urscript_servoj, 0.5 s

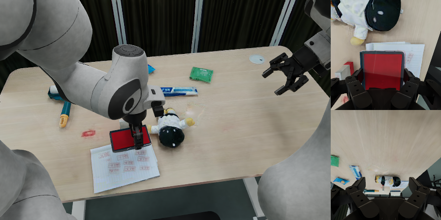R joints -6 23 -25 -115 43 98 -17, 479 -367 162, -9 70 -71, -99 -14 -1, 85. L joints -58 -4 36 -161 10 155 2, 337 110 89, -2 5 -100, -98 -21 1, 74. Camera -138 40 740, 67 -4 -74, -7 -100 -1
servoj([-0.1096, 0.4075, -0.4402, -2.0100, 0.7490, 1.7138, -0.2901]) # right
rq_move(0) # right
servoj([-1.0157, -0.0623, 0.6340, -2.8069, 0.1769, 2.7139, 0.0399]) # left
rq_move(32) # left

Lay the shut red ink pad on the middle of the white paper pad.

servoj([-1.0082, -0.0449, 0.6871, -2.9865, 0.1114, 2.9537, 0.1516]) # left
rq_move(153) # left
